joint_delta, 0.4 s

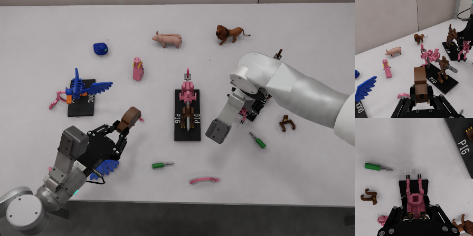R joints 101 27 -123 -80 2 -3 62, 520 -181 88, 16 -11 -98, 59 80 0, 28. L joints -15 79 52 -123 -63 -9 13, 441 125 161, 78 -58 -26, -60 -80 0, 21. Camera 156 -5 848, 41 0 -91, -3 -100 -1

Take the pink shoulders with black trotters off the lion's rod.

R523492477459523534488472 L500500500500500500500479
